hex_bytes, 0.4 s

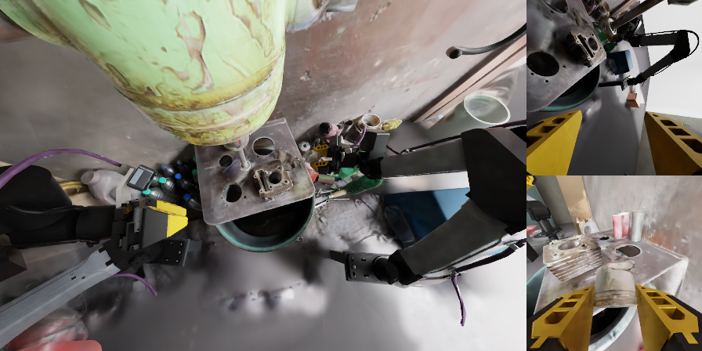R 172 493 267, -95 23 21, 22 4 98, 47. L -178 306 37, 87 48 14, 50 -81 -30, 78. Camera 551, -3 93 37, 100 3 0

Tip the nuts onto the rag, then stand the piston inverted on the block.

7D97F19D082651083EAE9800800800800800800287
